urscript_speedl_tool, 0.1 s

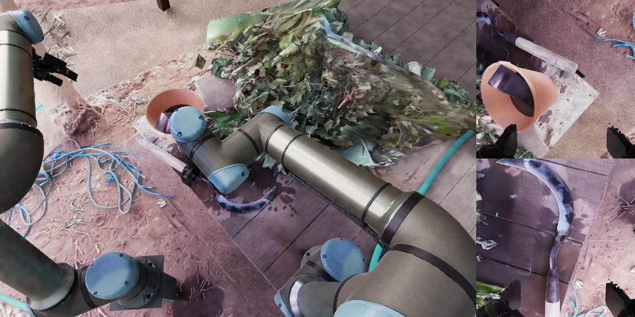R -119 796 386, -3 99 14, -54 10 -84, 84. L -544 684 645, 53 85 8, -84 50 22, 87. Camera 1031, -1 88 47, 100 1 0

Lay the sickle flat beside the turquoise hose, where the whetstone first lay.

speedl(in_tool([0.005, 0.004, -0.018, 0.00, 0.00, 0.00]), a=5) # right
rq_move(0) # right
speedl(in_tool([0.000, 0.000, 0.000, 0.00, 0.00, 0.00]), a=5) # left
rq_move(1) # left
